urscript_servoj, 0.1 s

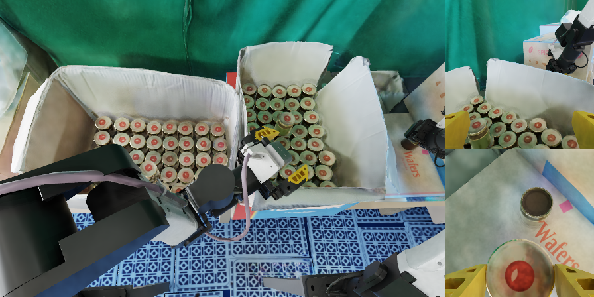R joints -44 128 70 4 -2 -1, 372 -616 289, 46 -37 -80, -66 -75 -3, 48. L joints -58 120 40 82 0 3, 261 -146 461, 52 -85 5, -85 -52 -6, 80. Camera 53 5 888, 46 -5 -89, -5 -100 3
servoj([-0.7616, 2.2333, 1.2179, 0.0778, -0.0424, -0.0160]) # right
rq_move(124) # right
servoj([-1.0154, 2.0941, 0.7048, 1.4276, 0.0066, 0.0564]) # left
rq_move(37) # left

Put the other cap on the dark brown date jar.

servoj([-0.7468, 2.3382, 1.2979, 0.1407, 0.0212, 0.0207]) # right
rq_move(140) # right
servoj([-1.0157, 2.0899, 0.7022, 1.4241, 0.0084, 0.0537]) # left
rq_move(38) # left
